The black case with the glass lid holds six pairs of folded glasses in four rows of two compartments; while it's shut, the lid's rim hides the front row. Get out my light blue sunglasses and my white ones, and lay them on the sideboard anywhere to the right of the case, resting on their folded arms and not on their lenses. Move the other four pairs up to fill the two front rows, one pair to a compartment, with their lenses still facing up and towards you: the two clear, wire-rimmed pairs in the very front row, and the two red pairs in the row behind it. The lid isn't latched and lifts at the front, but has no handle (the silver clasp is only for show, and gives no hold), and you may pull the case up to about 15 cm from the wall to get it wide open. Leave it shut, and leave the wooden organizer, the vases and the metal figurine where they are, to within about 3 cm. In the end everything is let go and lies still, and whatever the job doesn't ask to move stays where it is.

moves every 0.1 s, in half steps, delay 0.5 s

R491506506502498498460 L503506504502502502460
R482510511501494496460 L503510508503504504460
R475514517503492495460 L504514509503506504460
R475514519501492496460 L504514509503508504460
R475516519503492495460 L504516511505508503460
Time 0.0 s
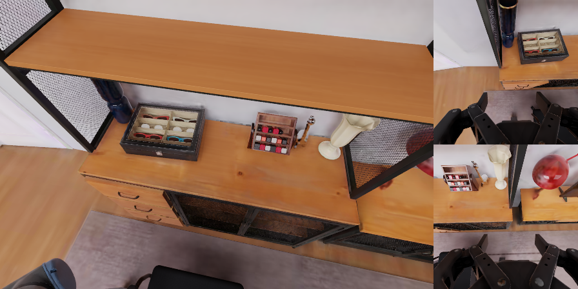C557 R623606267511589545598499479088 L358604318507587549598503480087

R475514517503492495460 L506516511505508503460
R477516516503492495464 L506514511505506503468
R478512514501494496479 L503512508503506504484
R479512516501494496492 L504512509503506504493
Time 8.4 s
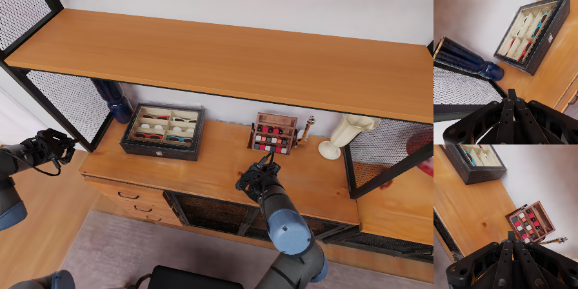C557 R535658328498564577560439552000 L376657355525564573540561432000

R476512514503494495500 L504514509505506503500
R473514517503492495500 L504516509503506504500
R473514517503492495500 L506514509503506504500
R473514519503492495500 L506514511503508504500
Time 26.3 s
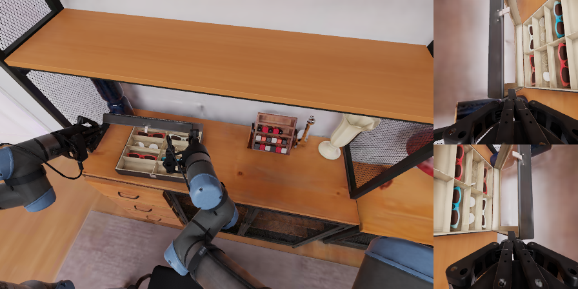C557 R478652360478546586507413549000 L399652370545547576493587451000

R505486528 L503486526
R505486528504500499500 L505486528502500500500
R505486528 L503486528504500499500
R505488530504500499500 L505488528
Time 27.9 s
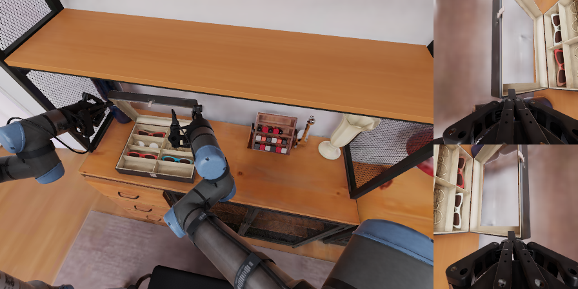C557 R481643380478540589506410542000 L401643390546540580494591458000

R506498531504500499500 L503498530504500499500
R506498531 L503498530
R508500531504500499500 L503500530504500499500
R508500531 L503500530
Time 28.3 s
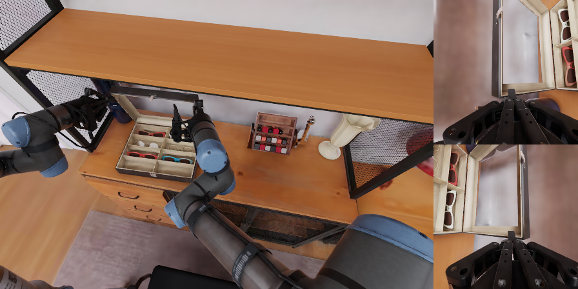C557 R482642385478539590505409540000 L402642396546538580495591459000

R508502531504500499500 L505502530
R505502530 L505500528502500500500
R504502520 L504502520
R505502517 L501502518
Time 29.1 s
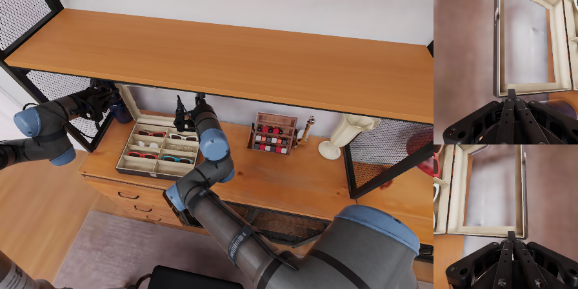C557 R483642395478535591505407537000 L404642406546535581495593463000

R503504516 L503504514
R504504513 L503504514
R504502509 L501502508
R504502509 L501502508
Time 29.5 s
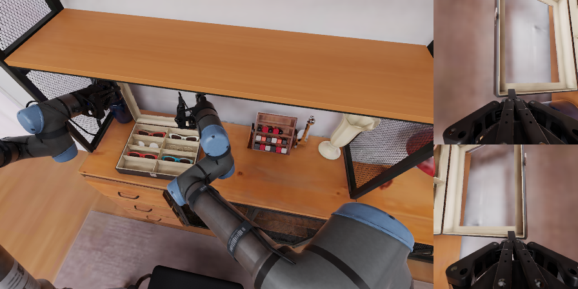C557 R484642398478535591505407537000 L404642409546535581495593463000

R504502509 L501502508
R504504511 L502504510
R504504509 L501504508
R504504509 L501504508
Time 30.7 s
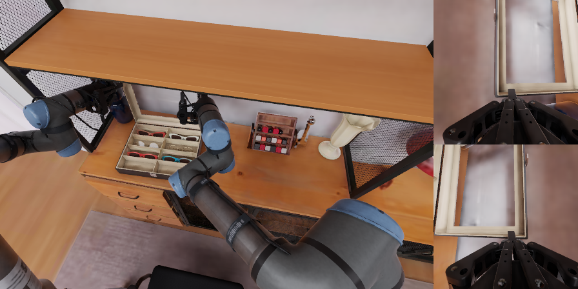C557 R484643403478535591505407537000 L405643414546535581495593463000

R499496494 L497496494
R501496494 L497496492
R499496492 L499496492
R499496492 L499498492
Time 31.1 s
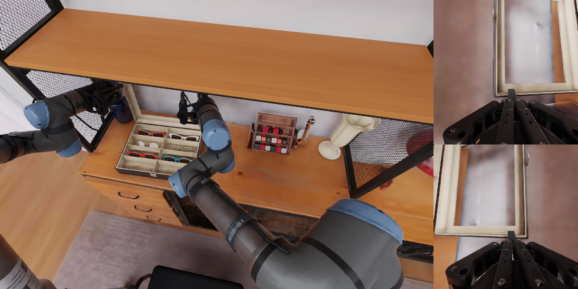C557 R484644402479536591505407538000 L405644413546536581495592462000

R499496494 L499498496
R499494496 L500496498
R500494498 L500496498
R500496498 L500496498
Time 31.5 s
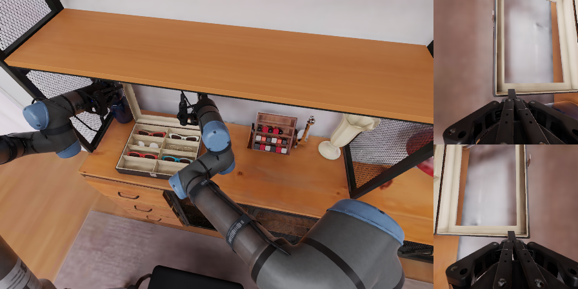C557 R484644402479536591505407538000 L404644412546536581495592462000

hold
hold
hold
hold
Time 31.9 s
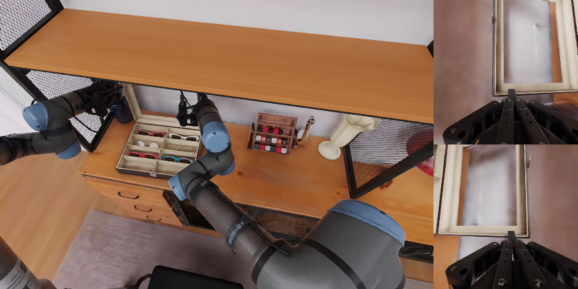C557 R484644401478536591505407537000 L404644412546535581495593462000

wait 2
R506498497
R521496490
R543490478
R569486465498500500500
R588484449496502501500
R606484434
R621484417496500501500
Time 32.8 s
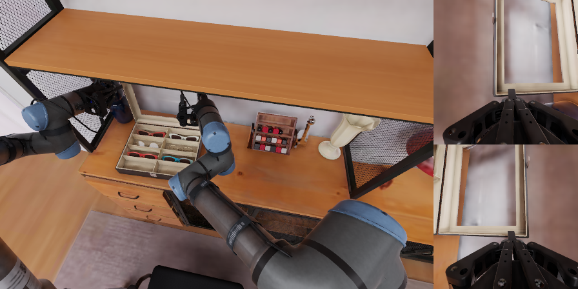C557 R485643400478536591505407537000 L404644411546535581495593463000

R633488403494500501500
R640490387494500501500
R642498377494502501500
R643504368
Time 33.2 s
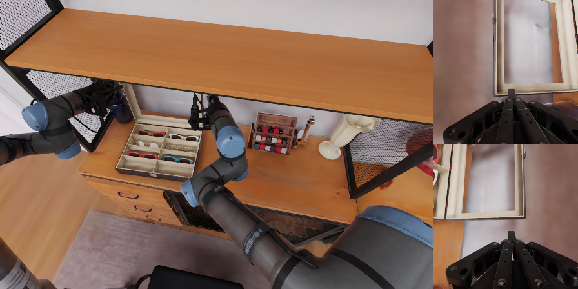C557 R499641391479537590505408539000 L404644411546535581495593463000

R636510364494500501500
R628516365
R614516369494500501500
R601520382
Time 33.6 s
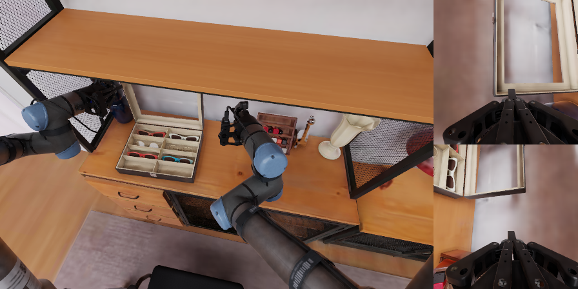C557 R524639371478540589506409542000 L404644411546535581495593463000

R581518398
R561518424498500500500
R538512452
R519506480
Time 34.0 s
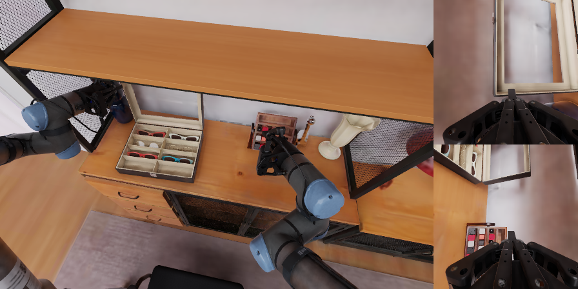C557 R550642344478543588506411545000 L404644411546535581495593463000

R505502495
hold
hold
hold
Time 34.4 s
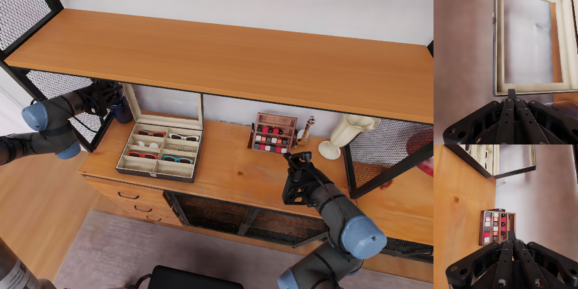C557 R560644331478544587507412546000 L404644411546535581495593463000

L505510481
L514526443
L517532428
L513520451
L504506487
hold
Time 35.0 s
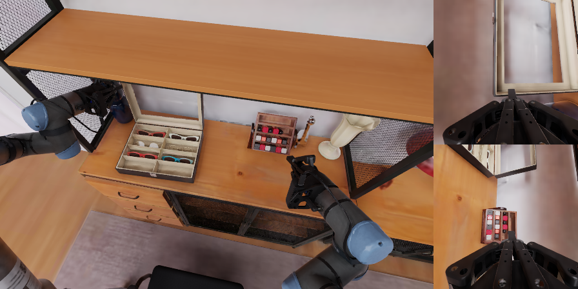C557 R560644330478544587507412546000 L404644411546535581495593463000

hold
hold
L502504502498502500500
L511512504494500499500
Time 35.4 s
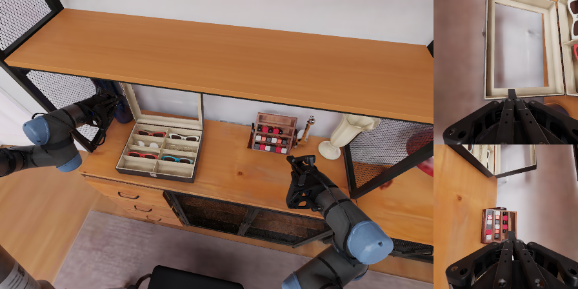C557 R560644330478544587507412546000 L407648402546535581495593463000

L522526508486500499500
L537542512475498498500
L547556510467496498500
L558566506463496499500
L565574498458494502500
L574582491454496504500
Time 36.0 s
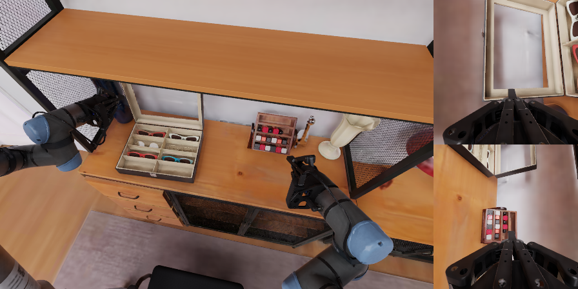C557 R560645330478544587507412546000 L408649402546538580495591459000

L579586477450494507500
L581588465449494511500
L580586449448494516500
L578582437449496519500
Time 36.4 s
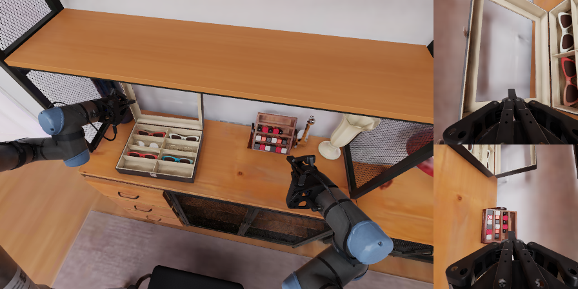C557 R560645330478544587507412546000 L418660404545555571497580440000

L572576424451496521500
L566566417454498525500
L557556410458498528500
L548544408461500530500
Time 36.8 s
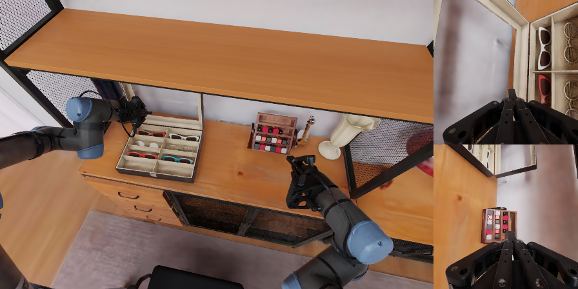C557 R560645330478544587507412546000 L434678396537580548495553415000

L538534410467500528500
L529526415470502526500
L523518425476502525500
L517512438480502522500
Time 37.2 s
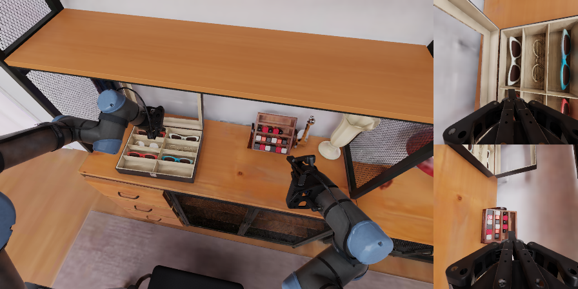C557 R560645330478544587507412546000 L446689381522595523490525404000

L512506453487502517500
L505506473492502510500
L502504487
hold
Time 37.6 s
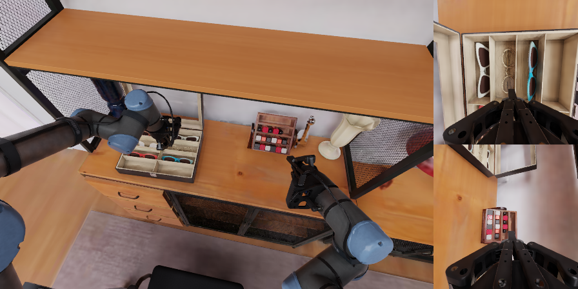C557 R560645330478544587507412546000 L451693366506600505486506401000

hold
hold
hold
hold
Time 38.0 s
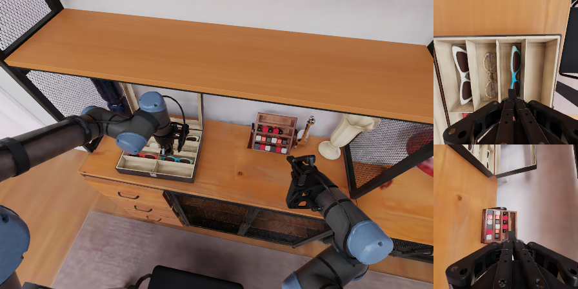C557 R560645330478544587507412546000 L452693361500600500485500401000

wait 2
L508504499500500500525
L516508497500500500525
L522512496500500500523
L520512496500500500510
L514508497
L512506498
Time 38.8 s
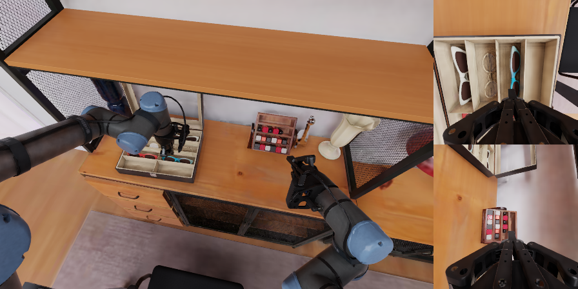C557 R560645330478544587507412546000 L452694361500600500485500401001

L512506500
L514508499
L508504501
L504506499
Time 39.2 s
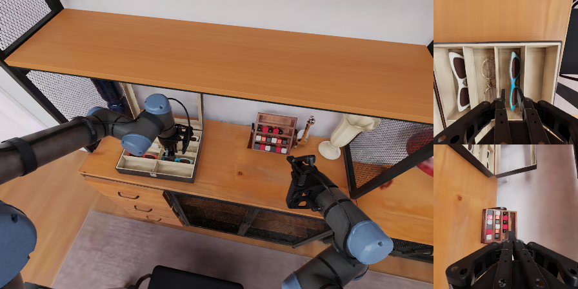C557 R560645330478544587507412546000 L456696360500600500485499401024

L500508500
L500512500
L500512500
L500512500
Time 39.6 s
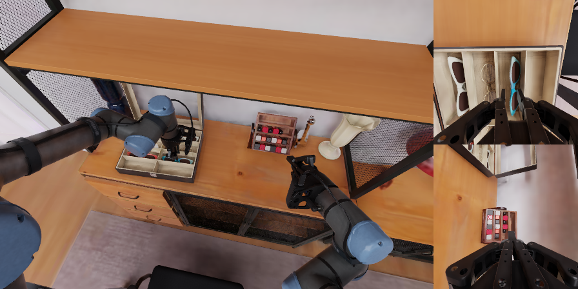C557 R560645330478544587507412546000 L458697360500600500485499401024

L500510500
L500510498
L500508498
L500508498
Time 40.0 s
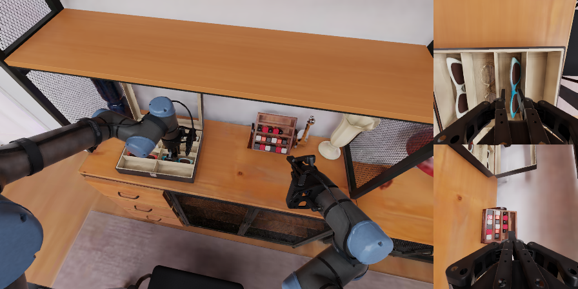C557 R560645330478544587507412546000 L458698360500600500485500401024

L500506500
L500506500
L498506500
L498506500
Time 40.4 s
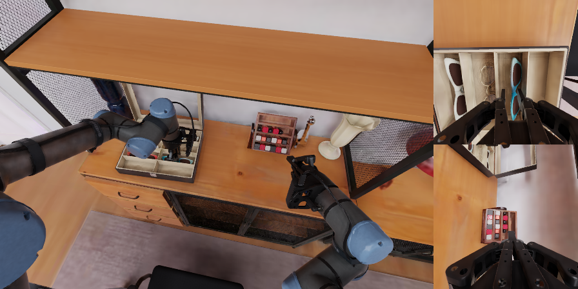C557 R560645330478544587507412546000 L458700360500600500485500401024

L498508500
L500508500
L500508500
L498506498
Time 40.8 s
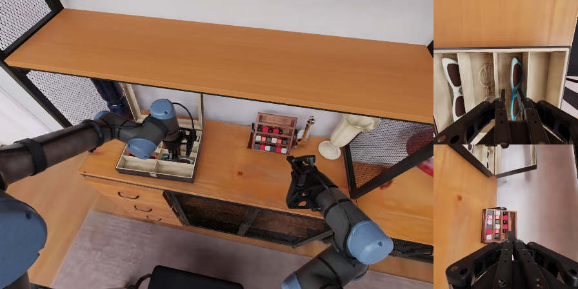C557 R560645330478544587507412546000 L458701360500600500485500401024

L498506498
L498506498
L500504500
hold
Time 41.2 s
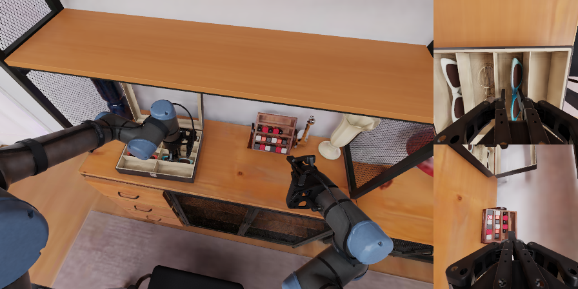C557 R560645330478544587507412546000 L458702360500600500485500401024

hold
hold
hold
L500500500500498500476
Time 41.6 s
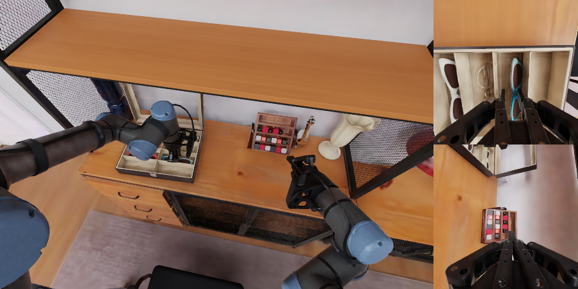C557 R560645330478544587507412546000 L458703360500600500485500401024

L500500500500498500476
L500500500500500500477
L498500502500500500486
L498500500500500500487
L498500500500500500487
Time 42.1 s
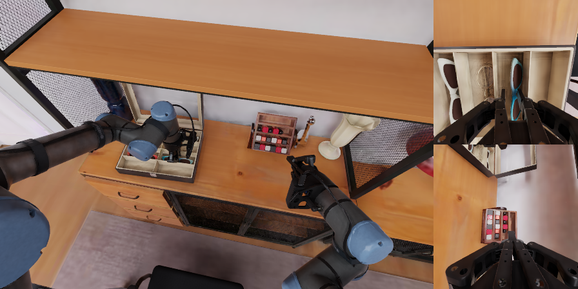C557 R560645330478544587507412546000 L458703360500600500485500401023

L498498500
L498496500
L498484500
L498472500
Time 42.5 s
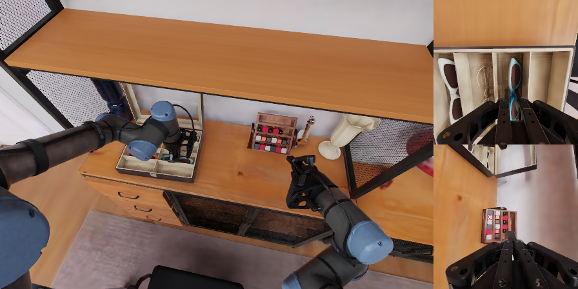C557 R560645330478544587507412546000 L458703360500600500486500401013

L500470502
L500468502500500500489
L500466502500500500490
L500468502502500500490
L501470504
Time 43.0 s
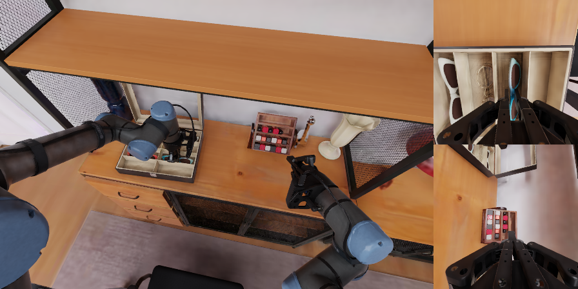C557 R560645330478544587507412546000 L458701360499600499486499401011

L500468502
L500470500
L500468502
L500466502
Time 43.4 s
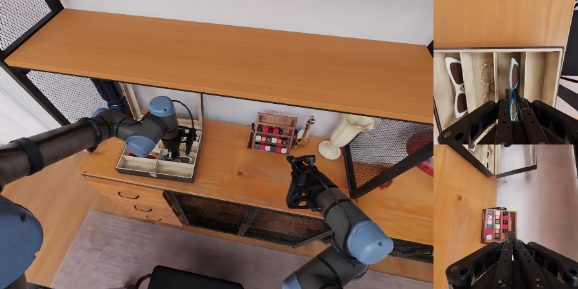C557 R560645330478544587507412546000 L458696360499600499486499401010

L502468502
L500480502
L500492502
L500494502
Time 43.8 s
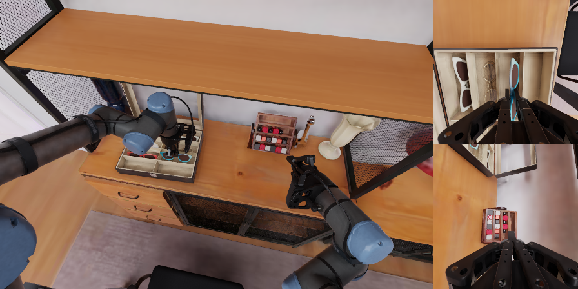C557 R560645330478544587507412546000 L458692360499600500486500401010

L500494502
L500494502
L500494502
L500494500
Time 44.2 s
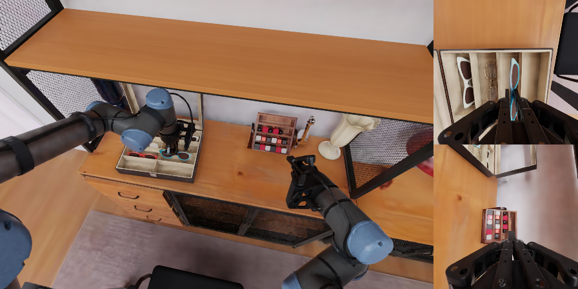C557 R560645330478544587507412546000 L458689360499600500486500401010

L500496500
hold
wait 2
L514500501
L555498502
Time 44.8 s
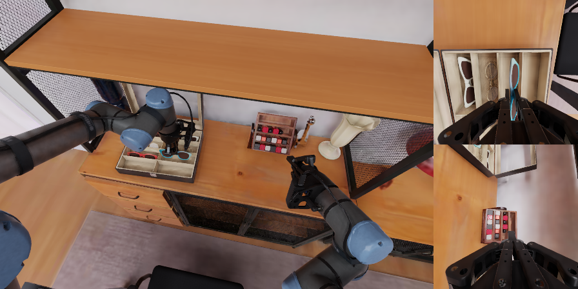C557 R560645330478544587507412546000 L458688360500600500486500401010

L609498498
L657500490
L683502477
L690506461
L678510449
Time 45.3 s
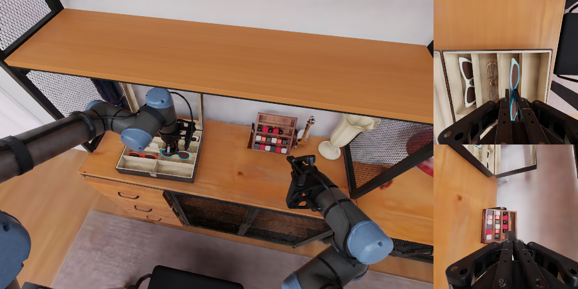C557 R560645330478544587507412546000 L461688360500600500486500401010

L645510449
L595510462
L541508480
L509508494
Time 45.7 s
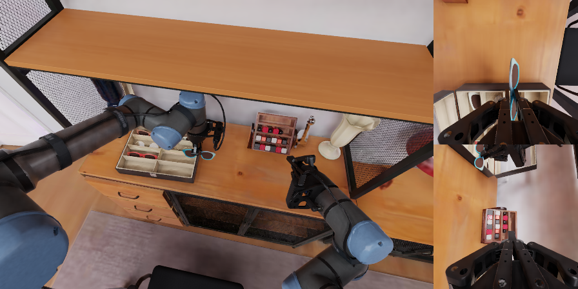C557 R560645330478544587507412546000 L492687357500600500486500401010

L500506498
L500504498
L500504498
L500504498
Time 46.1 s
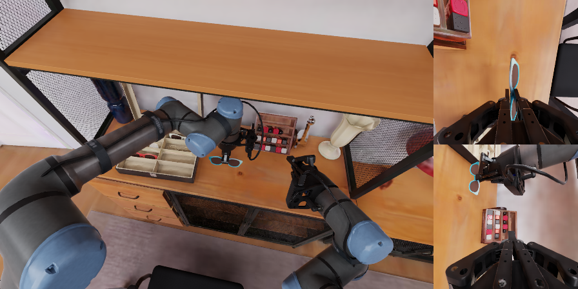C557 R560645330478544587507412546000 L512688350500600500486500401010

L500504500
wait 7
L500506500
L500512500
L500522500
L500526498
L500520498
L500518500
L500520500
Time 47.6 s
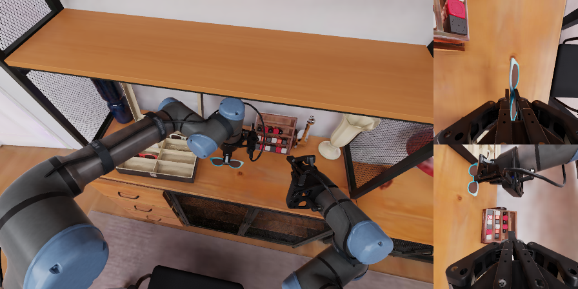C557 R560645330478544587507412546000 L512689350500600500486500401010

L500522500
L500518498
L500516500
L500516498
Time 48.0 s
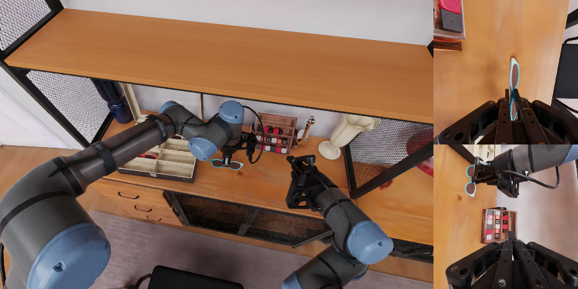C557 R560645330478544587507412546000 L512693350500600500486500401010

L500516500
L500514498
L500514500
L500512498
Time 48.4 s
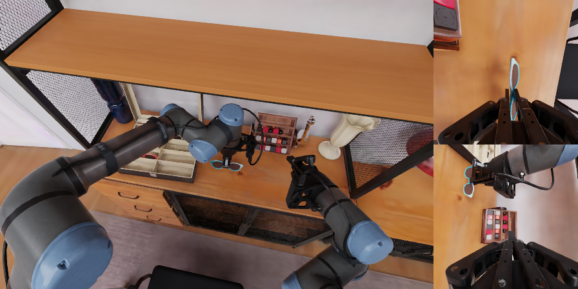C557 R560645330478544587507412546000 L512696350500600500486500401010

L500512500
L500510500
L500510500
L500506498
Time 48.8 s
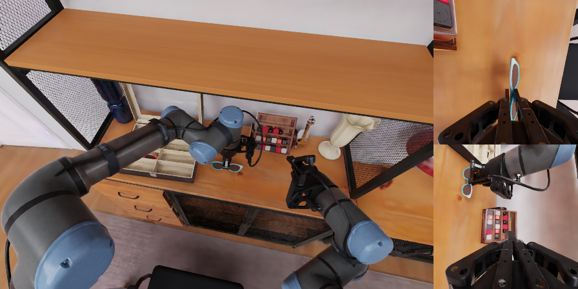C557 R560645330478544587507412546000 L512699350500600500486500401010

L500506498
L500506500
L500506500
L500508500
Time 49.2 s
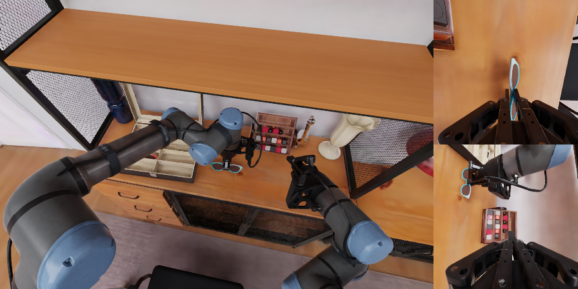C557 R560645330478544587507412546000 L512700350500600500486500401010

L500506500
L500506500
L500506498
L500508498
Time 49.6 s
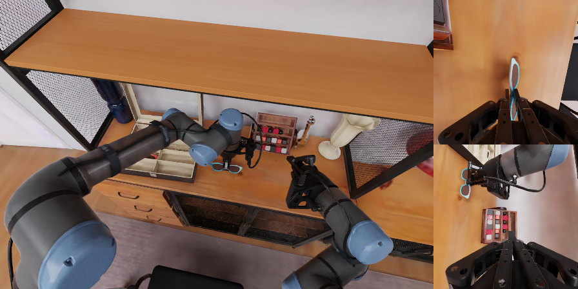C557 R560645330478544587507412546000 L512701350499600500486500401010

L500508498
L500508500
L500506500
L500504500
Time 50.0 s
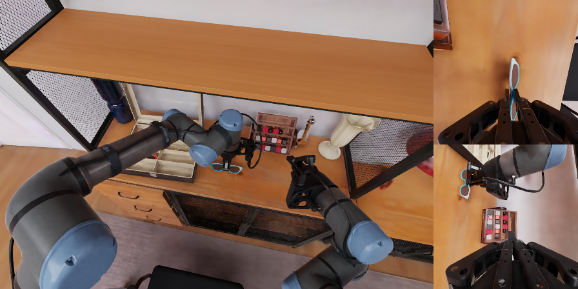C557 R560645330478544587507412546000 L512702350500600500486500401010

hold
hold
hold
L500502500500500500514
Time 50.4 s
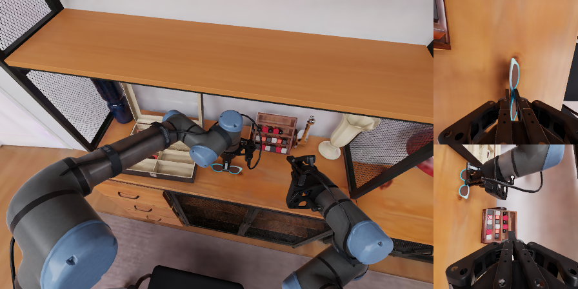C557 R560645330478544587507412546000 L512703350499600500486500401010

L500500500500500500514
L500500500500500500514
L500500498500500500505
L500498498
hold
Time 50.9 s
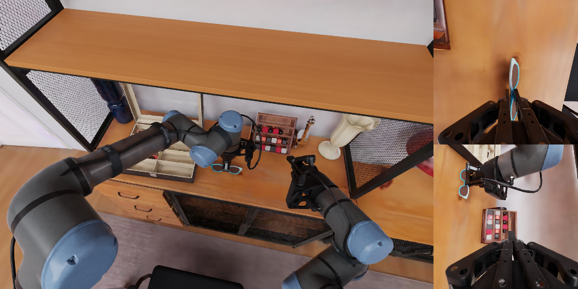C557 R560645330478544587507412546000 L512703350500600500486500401015

L500484500
L500472500
L500462502
L502458502
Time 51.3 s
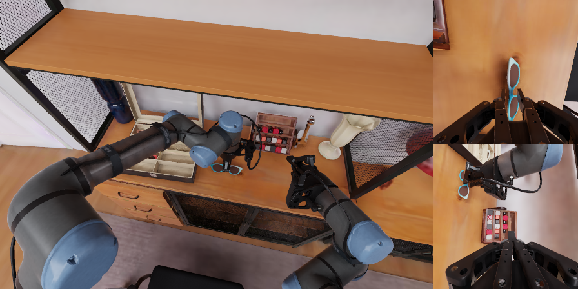C557 R560645330478544587507412546000 L512704350499600500486500401024

L502460502
L500460502
L500472502
L500482500
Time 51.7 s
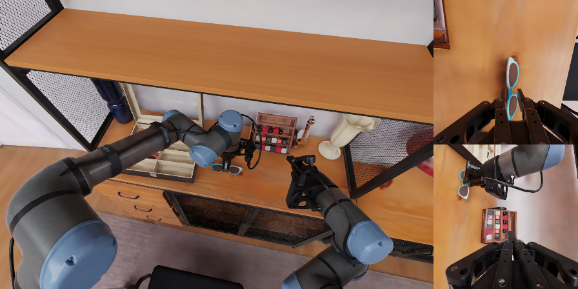C557 R560645330478544587507412546000 L511701350499600500486500401024

L502490502
L500490502
L500492500
L500496500
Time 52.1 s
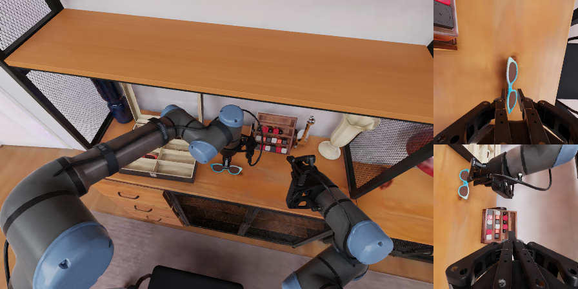C557 R560645330478544587507412546000 L512696350499600500486500401024

L500494500
L502492502
L500494500
L500494500
